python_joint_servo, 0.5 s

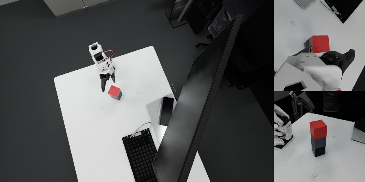R joints -7 -47 9 92 -48, 163 12 192, 57 7 -82, 60 -71 36, 77. Camera 383 61 871, -20 8 -98, 37 93 0
arm.servo_j([-0.114, -0.818, 0.164, 1.610, -0.841])
arm.gripper.move(0.077)

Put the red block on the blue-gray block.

finish()
